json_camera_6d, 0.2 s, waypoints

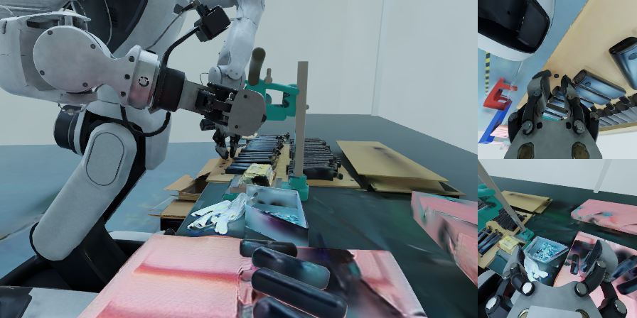R 21 -69 485, 92 21 33, 28 25 -93, 120. L -36 -12 1058, 0 97 24, 86 -12 49, 18. Camera 268, 0 -97 -25
{"right": {"position": [0.021, -0.069, 0.485], "rotation": [0.275, -0.946, -0.171, 0.277, 0.249, -0.928], "gripper": 0.120}, "left": {"position": [-0.036, -0.012, 1.058], "rotation": [-0.503, -0.208, 0.839, 0.864, -0.125, 0.487], "gripper": 0.018}}

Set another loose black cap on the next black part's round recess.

{"right": {"position": [0.021, -0.069, 0.485], "rotation": [0.275, -0.946, -0.171, 0.277, 0.249, -0.928], "gripper": 0.120}, "left": {"position": [-0.036, -0.006, 1.060], "rotation": [-0.506, -0.209, 0.837, 0.863, -0.122, 0.491], "gripper": 0.015}}
